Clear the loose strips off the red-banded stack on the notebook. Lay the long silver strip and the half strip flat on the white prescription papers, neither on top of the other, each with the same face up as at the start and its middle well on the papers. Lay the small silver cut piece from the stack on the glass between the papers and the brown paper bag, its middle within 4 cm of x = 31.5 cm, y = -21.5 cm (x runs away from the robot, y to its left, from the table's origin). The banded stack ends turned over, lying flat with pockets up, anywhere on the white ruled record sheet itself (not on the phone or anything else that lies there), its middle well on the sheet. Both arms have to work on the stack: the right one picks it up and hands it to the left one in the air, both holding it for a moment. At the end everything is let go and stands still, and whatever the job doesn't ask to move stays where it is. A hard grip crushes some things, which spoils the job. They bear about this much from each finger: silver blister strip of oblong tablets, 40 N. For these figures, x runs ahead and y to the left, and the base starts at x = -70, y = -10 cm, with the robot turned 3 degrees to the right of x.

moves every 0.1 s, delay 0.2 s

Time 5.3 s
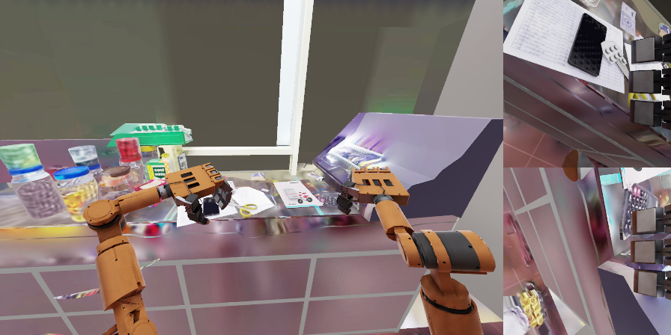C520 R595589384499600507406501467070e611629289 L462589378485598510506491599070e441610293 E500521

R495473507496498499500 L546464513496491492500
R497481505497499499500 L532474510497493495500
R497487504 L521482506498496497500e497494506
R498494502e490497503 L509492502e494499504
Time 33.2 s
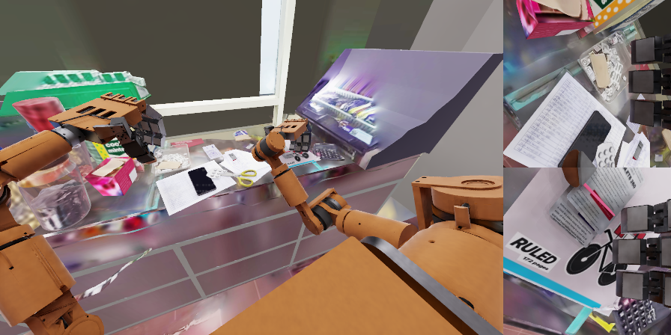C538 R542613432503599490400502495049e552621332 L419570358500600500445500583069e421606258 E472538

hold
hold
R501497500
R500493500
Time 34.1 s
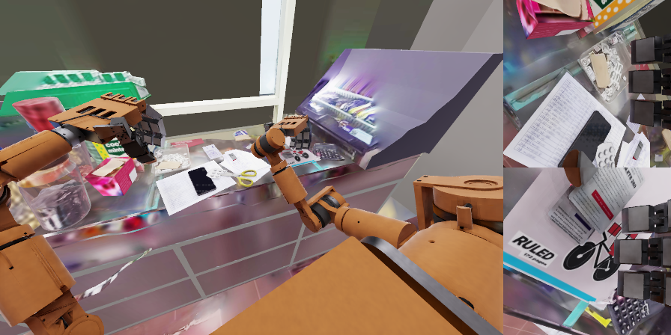C538 R541608431503599490400502495048e550619333 L419570358500600500445500583069e421606258 E472538

hold
hold
hold
hold
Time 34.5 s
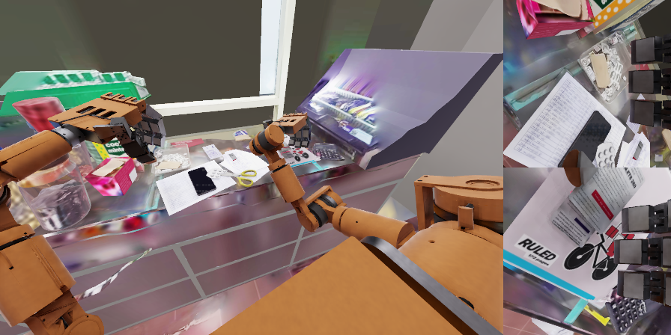C538 R540606431502599490400502495048e547618333 L419570358500600500445500583069e421606258 E472538

R494500498500499500500
R487501495500497500500
R473501491500494500500
R462502487500492500500
R454502484500490500500
R453502484500490500500
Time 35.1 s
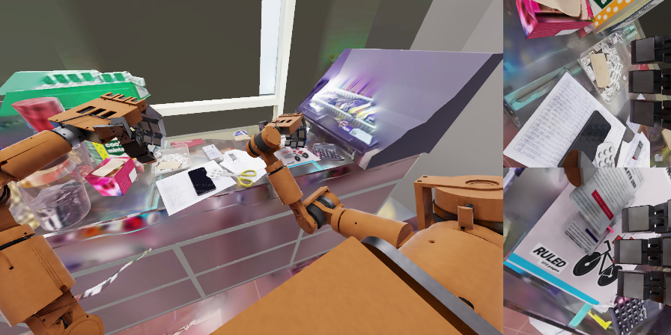C538 R532606428503599490401502490048e545618331 L419570358500600500445500583069e421606258 E472538

R452502484500490500500
R452502483500490500500
R456505484500490500500
R460508486500491500500e496500496
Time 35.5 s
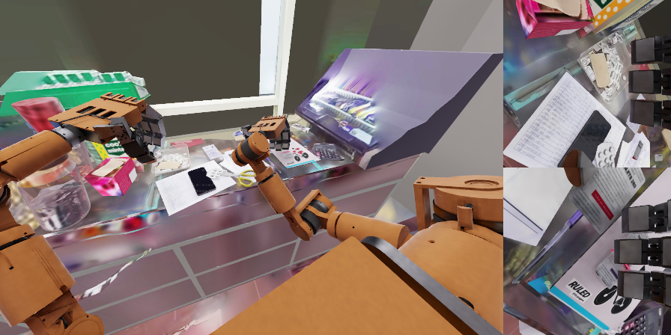C538 R515607422504599491403502477048e540618326 L419570358500600500445500583069e421606258 E472538

R476515492500495500500e503503501
R491519497
R500515499
R501510500
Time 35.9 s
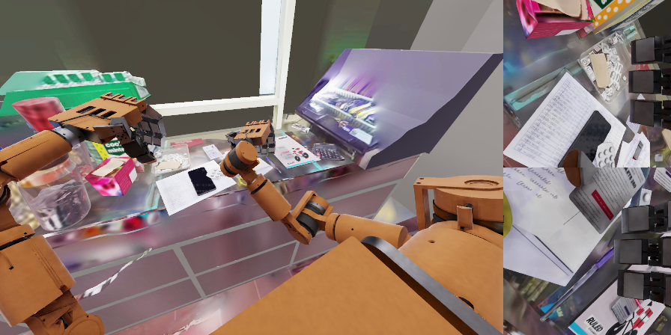C538 R499611416505600492406502465048e538618323 L419570357500600500445500583069e421606258 E472538

R500504500500500500511
R500500500500500500511
R500498500500500500513e505498508
R500498500500500500511e505498509
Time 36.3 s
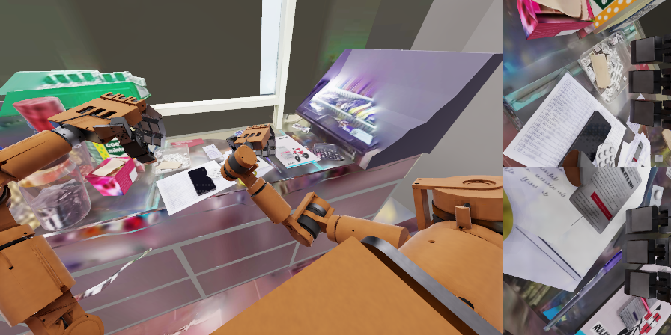C538 R499615416505600491406502466058e540620322 L419570358500600500445500583069e421606258 E472538

hold
hold
hold
hold
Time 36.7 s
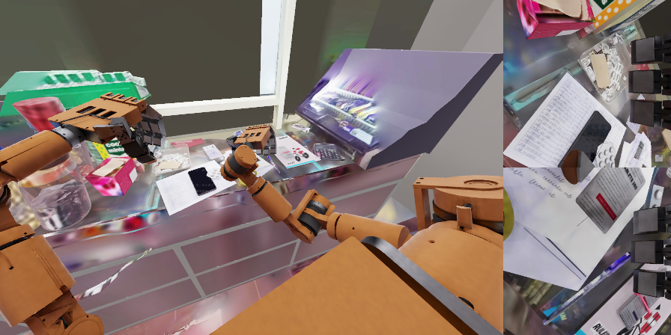C538 R499615416505599491406502466070e540619324 L419570358500600500445500583069e421606258 E472538

hold
hold
hold
R500495500
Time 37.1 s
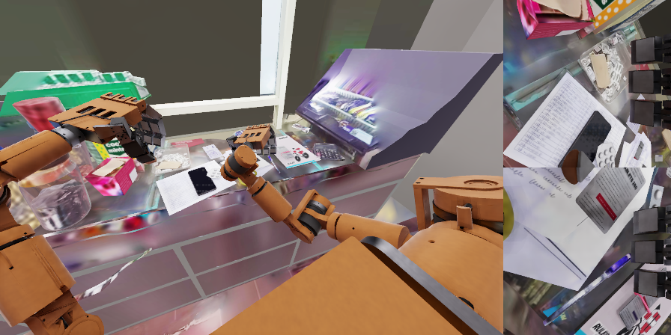C538 R499615416506599491406502466070e541619324 L419570358500600500445500583069e421606258 E472538

R500489500
R502477501
R505467501
R521474504500504501500
R538486508500509501500
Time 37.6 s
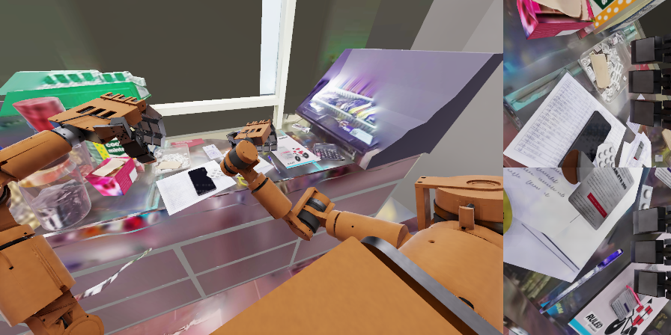C538 R500610416506599491406502466070e540618325 L419570358500600500445500583069e421606258 E472538

R548495510499510501500
R549500510499510501500
R547502510500510501500
R543502509500509501500
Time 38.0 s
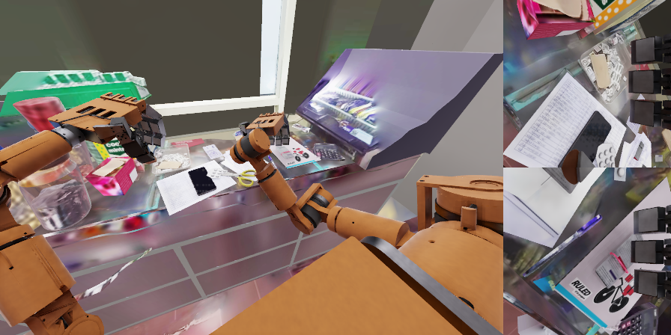C538 R515602420503599490403501476070e542616330 L419570358500600500445500583069e421606258 E472538

R532501506500506501500
R519500503500504501500
R508500502
hold
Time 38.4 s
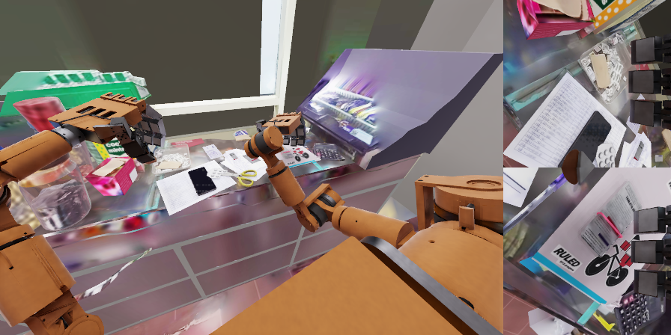C538 R531603423501599490401499487070e548618333 L419570358500600500445500583069e421606258 E472538

hold
hold
R506503500
R510505500
R521511501
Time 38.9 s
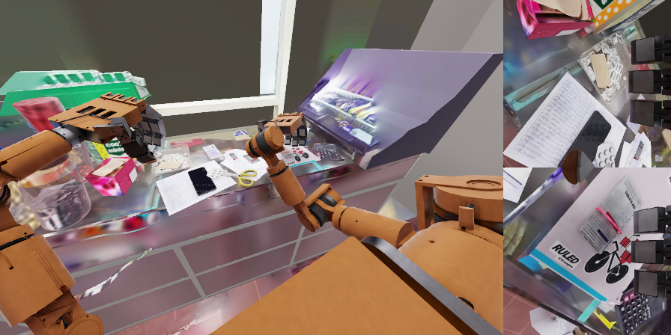C538 R532603423500599490401499488070e549618333 L419570357500600500445500583069e421606258 E472538

R531516502
R525520501
R514520501
R506515500
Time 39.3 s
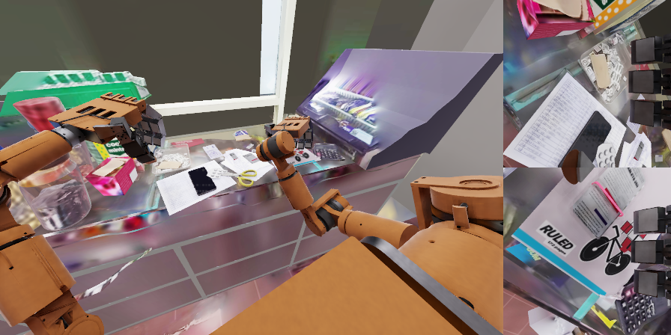C538 R542608424500599490401499489070e555623332 L419570358500600500445500583069e421606258 E472538

R503509500
R501505500500500499494
R501504500500500499494
R501503500500500500495
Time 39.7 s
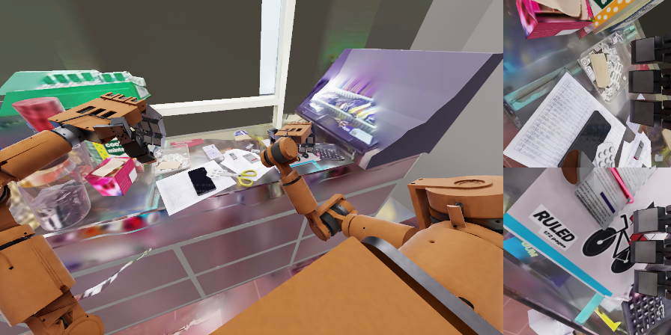C538 R544613424500599490401499489069e559626330 L419570358500600500445500583069e421606258 E472538

R502502501500500500492
R500502500500500500490
R498502499500500500488
R498502499
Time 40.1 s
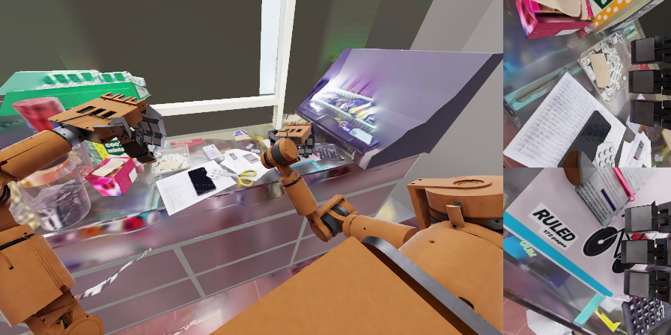C538 R544614424501600490401500488056e560627330 L419570358500600500445500583069e421606258 E472538

hold
hold
hold
R500498500
